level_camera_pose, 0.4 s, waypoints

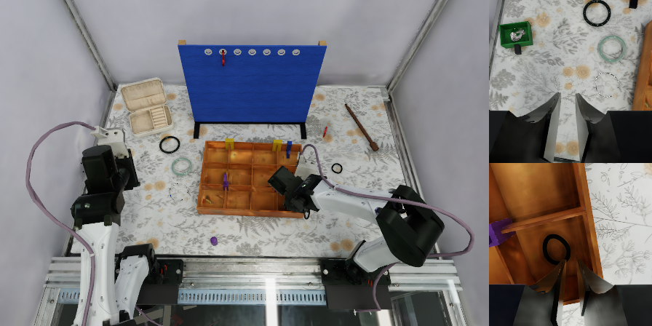R 167 942 387, 14 87 48, 97 -1 -26, 14. L -316 754 405, -12 59 80, 99 1 14, 18. Camera 981, 0 87 50, 100 0 0
R542735347514587548597499474014 L421689351488559580599501514018

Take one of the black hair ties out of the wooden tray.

R541735347512587548597501475013 L421688351487558580599502515019
